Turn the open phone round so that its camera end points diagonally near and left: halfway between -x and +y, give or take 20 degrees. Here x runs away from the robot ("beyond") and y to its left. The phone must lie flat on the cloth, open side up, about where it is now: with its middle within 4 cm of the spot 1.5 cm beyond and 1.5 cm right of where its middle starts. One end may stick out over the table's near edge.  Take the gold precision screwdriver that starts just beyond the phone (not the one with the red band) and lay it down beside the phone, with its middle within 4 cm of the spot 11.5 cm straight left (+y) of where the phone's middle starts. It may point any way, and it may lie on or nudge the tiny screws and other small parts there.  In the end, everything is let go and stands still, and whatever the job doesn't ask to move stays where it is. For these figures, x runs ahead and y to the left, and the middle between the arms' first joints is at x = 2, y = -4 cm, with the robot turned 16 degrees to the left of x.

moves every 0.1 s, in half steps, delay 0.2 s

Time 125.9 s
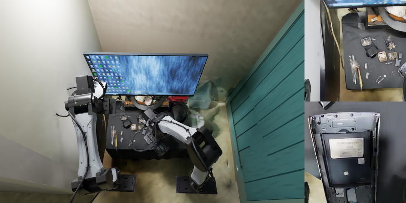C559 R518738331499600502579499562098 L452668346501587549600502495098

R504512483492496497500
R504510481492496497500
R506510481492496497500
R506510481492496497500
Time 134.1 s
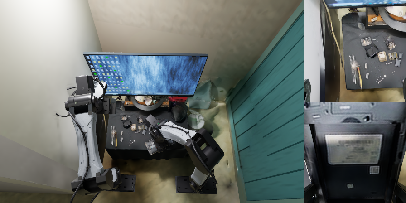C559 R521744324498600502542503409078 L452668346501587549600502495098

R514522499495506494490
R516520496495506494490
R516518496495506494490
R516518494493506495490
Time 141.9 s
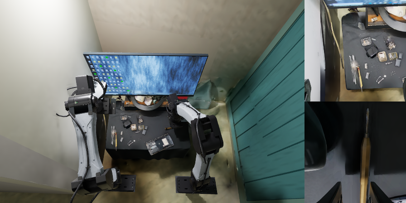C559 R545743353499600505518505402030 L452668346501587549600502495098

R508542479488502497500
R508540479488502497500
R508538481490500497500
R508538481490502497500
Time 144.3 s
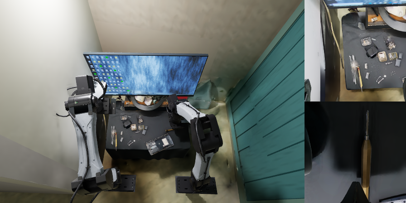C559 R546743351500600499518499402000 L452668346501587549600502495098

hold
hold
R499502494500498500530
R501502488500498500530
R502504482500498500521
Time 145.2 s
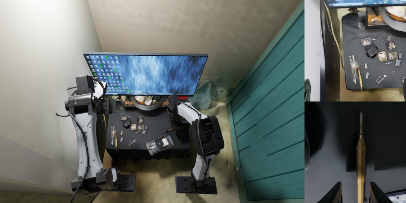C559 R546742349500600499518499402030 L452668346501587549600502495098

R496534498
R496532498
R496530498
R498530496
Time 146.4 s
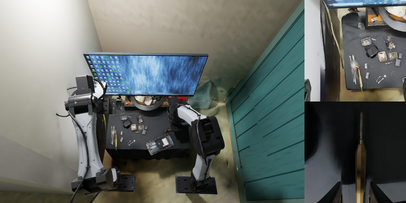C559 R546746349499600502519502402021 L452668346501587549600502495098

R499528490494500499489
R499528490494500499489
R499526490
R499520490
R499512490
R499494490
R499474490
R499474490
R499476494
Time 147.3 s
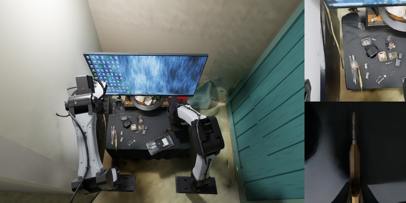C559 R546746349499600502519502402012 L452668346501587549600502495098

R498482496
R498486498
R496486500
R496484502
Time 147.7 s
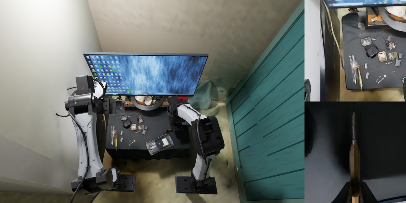C559 R546745348500600499519499402012 L452668346501587549600502495098

R496486502
R498488502
R500492502
R500492502
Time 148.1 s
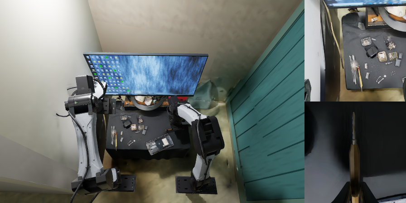C559 R546744348500600498519498402012 L452668346501587549600502495098

R498494502
R498496502
hold
hold
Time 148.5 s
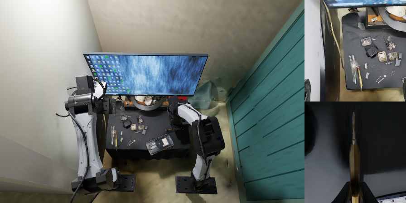C559 R546743348500600499519499402012 L452668346501587549600502495098

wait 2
R481494496502496500490
R465488491502494500490
R440482484502490500490
R423476477500488500490
R444482481500494498490
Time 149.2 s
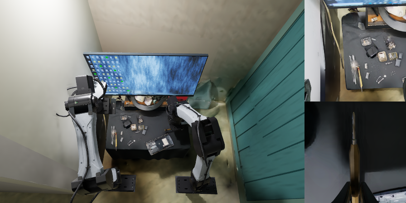C559 R543742347500600500521500402012 L452668346501587549600502495098

R446486479498496498490
R441492474498498498490
R433492473498496498490
R421496470498494498490
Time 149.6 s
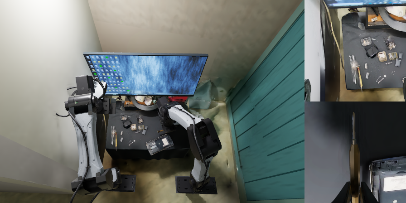C559 R532739345499600501528501404012 L452668346501587549600502495098

R421502470496494496490
R427510471496496496490
R429520469493496495490
R428526467491496493490
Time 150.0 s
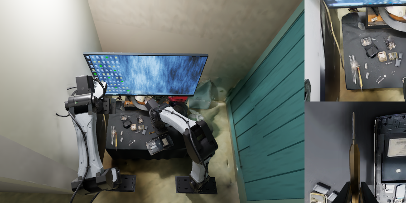C559 R519735341497600503534504406012 L452668346501587549600502495098

R431526469491496493490
R427526469493496493490
R431526469493496493490
R439528470493496493490
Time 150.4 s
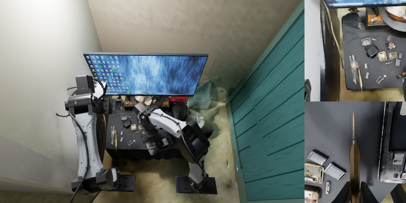C559 R505736337497600503539504408012 L452668346501587549600502495098

R453540475493498491490
R470548479493500491490
R480554484493500491490
R485550487495500492490
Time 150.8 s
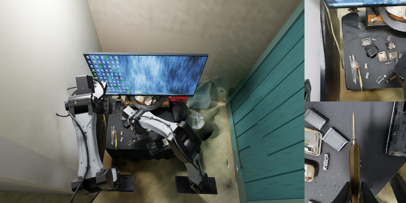C559 R494737334497600503542504409012 L452668346501587549600502495098

R487546493497500494490
R490544497
R492544499
R494548499
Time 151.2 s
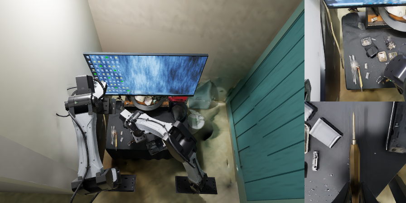C559 R492740332499600501543501410012 L452668346501587549600502495098

R498548496497500494490
R501548494495500494490
R503548494495500494490
R505544493495500492490
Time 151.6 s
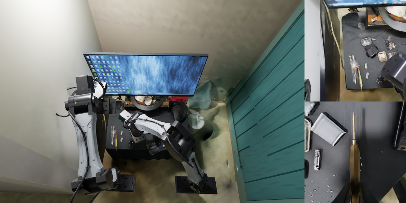C559 R490742333498600502542503409012 L452668346501587549600502495098

R507542491495500492490
R509542489495500492490
R509538489495500492490
R509538489495500492490
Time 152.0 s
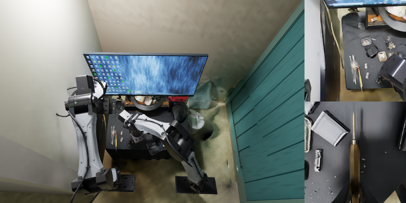C559 R490743333497600502542503409012 L452668346501587549600502495098

R509538489495500492490
R509532491495500492490
R505522493
R506516495
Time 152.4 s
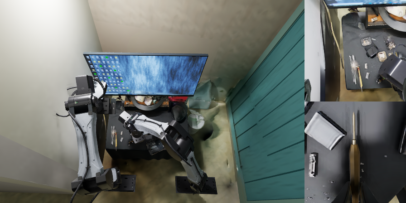C559 R490745333499600501542502409012 L452668346501587549600502495098

R506516495
R502506498
R500496500
R500496500498500496517
R500496500498500496517
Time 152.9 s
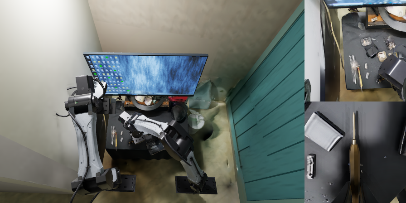C559 R490746332499600501542501409012 L452668346501587549600502495098

R500496500500500498514
R498488502
R498482504
R498482504
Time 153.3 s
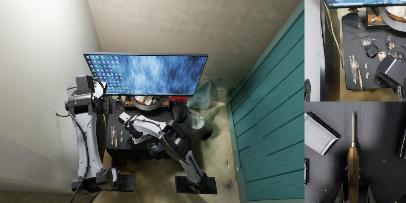C559 R491748332501600499542499409027 L452668346501587549600502495098

R500472502
R504460500
R508428499
R510396501
R524362502505500506540
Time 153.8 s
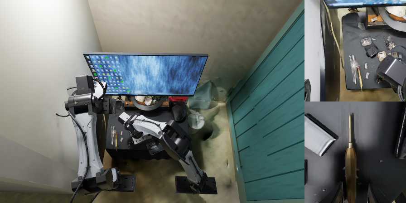C559 R491747331502600498542497409027 L452668346501587549600502495098

R542346500505500506540
R563358492502498502540
R577376488500498498532
R573402491498498496523
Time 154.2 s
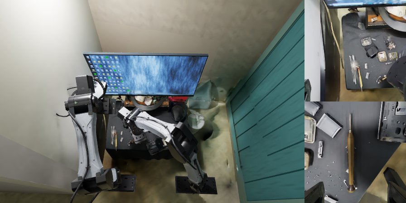C559 R493730331500600500542501409071 L452668346501587549600502495098

R563420492498498496507
R544444496
R528464497
R518474500
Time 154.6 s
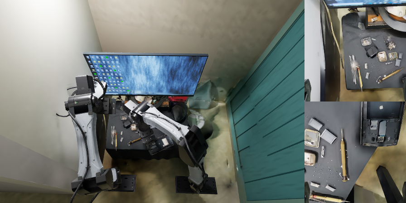C559 R501717330501600499541499409097 L452668346501587549600502495098

R513478505
R511478505504498504500
R509478507504498504500
R507478507504498504500
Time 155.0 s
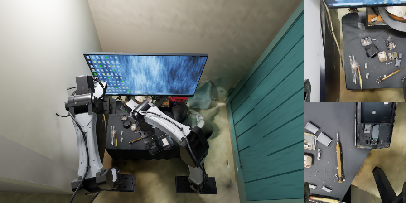C559 R503716329503600498542497409097 L452668346501587549600502495098

R505484506
R502492504
hold
hold
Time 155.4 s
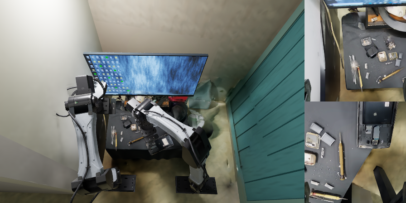C559 R504713329501600499542499409097 L452668346501587549600502495098

hold
hold
hold
hold
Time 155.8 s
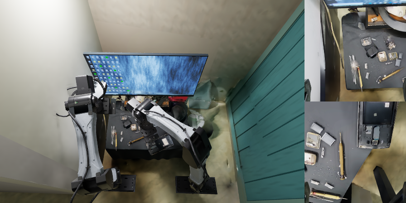C559 R504713329501600500543499410097 L452668346501587549600502495098

hold
hold
hold
hold
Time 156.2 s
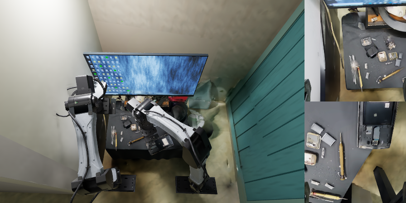C559 R504713330501600500543499410097 L452668346501587549600502495098

hold
hold
hold
hold
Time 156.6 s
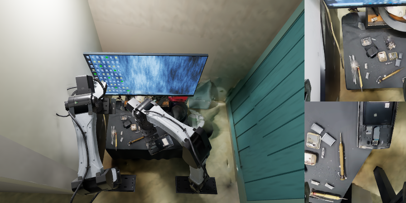C559 R504713330501600500543499410097 L452668346501587549600502495098

done
